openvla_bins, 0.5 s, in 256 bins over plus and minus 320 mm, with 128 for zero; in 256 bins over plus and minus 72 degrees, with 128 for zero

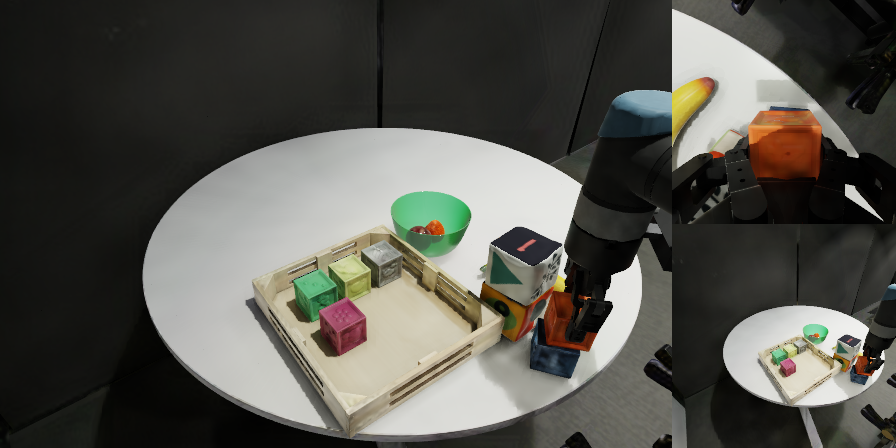R 324 126 604, 4 82 57, -28 56 -78, 51. Camera 555, -5 -82 -57

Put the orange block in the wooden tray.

128 124 125 128 128 128 14
